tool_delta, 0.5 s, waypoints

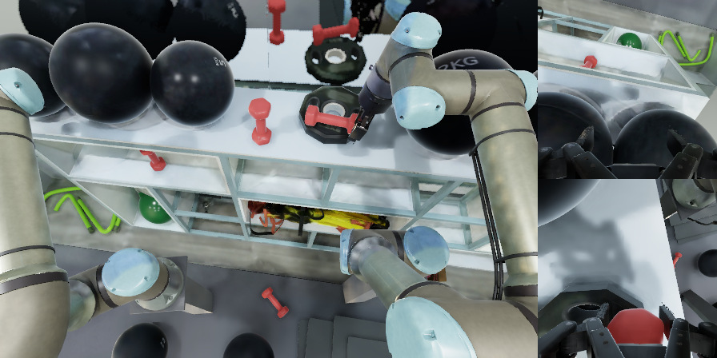R 215 676 493, -12 99 5, -40 -1 -92, 61. L -608 572 506, -1 88 47, -100 1 -6, 88. Camera 1629, -2 89 46, 100 2 0

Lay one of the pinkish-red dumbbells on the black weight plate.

R493500506500500500461
